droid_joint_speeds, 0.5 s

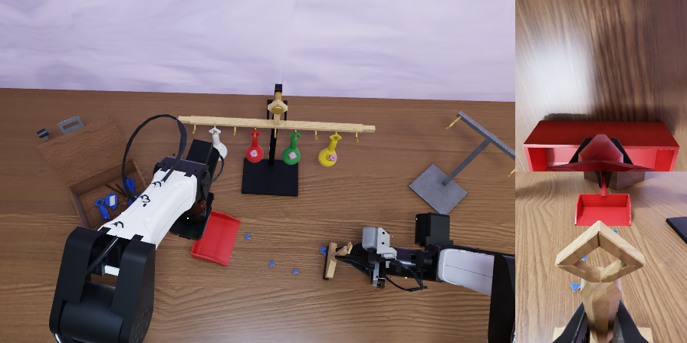R joints -9 107 39 -10 -75 -78, 288 -127 82, 19 95 -25, 98 -20 0, 14. L joints -14 114 77 -54 -6 -89, 354 190 56, 2 10 -99, 97 -23 0, 14. Camera 66 59 849, 47 -1 -88, 1 -100 2

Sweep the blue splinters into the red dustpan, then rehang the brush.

[0.32, -0.02, -0.26, 1.00, 0.19, 0.82, 1.00, 0.00, 0.00, 0.00, 0.00, 0.00, 0.00, 1.00]
